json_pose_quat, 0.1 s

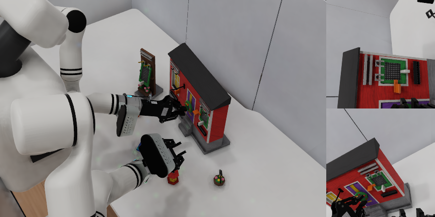R 303 -160 161, 86 21 -46, -5 -87 -50, 22. L 414 -40 137, 85 -41 -32, -34 3 -94, 13. Camera -104 -627 989, 41 54 -73, 80 -60 0
{"right": {"position": [0.303, -0.160, 0.161], "rotation": [0.211, -0.841, 0.151, -0.475], "gripper": 0.022}, "left": {"position": [0.414, -0.040, 0.137], "rotation": [0.279, -0.474, 0.661, -0.511], "gripper": 0.013}}

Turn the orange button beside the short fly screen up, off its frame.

{"left": {"position": [0.416, -0.049, 0.141], "rotation": [0.288, -0.458, 0.660, -0.520], "gripper": 0.012}}
